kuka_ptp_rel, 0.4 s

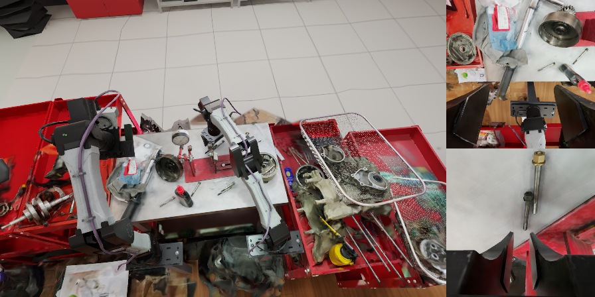R joints 22 149 142 -79 -1 76, 452 -5 40, 5 4 -100, -80 -59 -6, 21. L joints 11 86 110 -86 4 10, 281 282 308, 47 2 -88, 1 -100 -2, 87. Camera -130 -44 974, 51 -2 -86, -9 -100 -3

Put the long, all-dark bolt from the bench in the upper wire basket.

R: PTP_REL {A1 0.01, A2 -0.22, A3 -0.26, A4 0.15, A5 -0.05, A6 -0.01}
R: GRIP(21.1)
